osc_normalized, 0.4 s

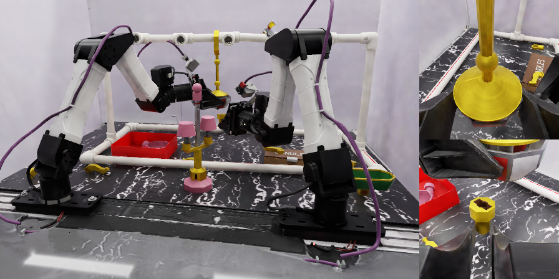R 395 -39 113, 68 73 5, 74 -68 -3, 19. L 459 -12 183, 33 -94 11, -94 -33 0, 76. Camera -589 -155 383, 94 15 -31, 16 -99 0

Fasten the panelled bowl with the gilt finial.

[0.000, 0.000, 0.000, 0.000, 0.000, 0.000, 0.92, 0.004, -0.004, -0.003, 0.000, 0.000, 0.000, -0.33]
